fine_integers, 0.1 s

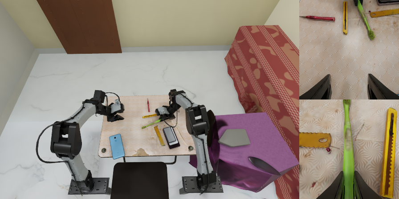R 399 -107 14, -27 59 -76, 92 40 -1, 14. L 387 151 109, 13 -69 -72, -98 -19 1, 48. Camera -81 -35 983, 55 1 -83, -1 -100 -1
39877,-10659,1359,-13733,-20870,-4961,1428,38725,15065,10874,19538,-16098,7888,4774

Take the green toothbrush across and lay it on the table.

40004,-10143,5381,-14044,-20913,-5060,12,39275,11936,10350,17474,-17470,7429,4015
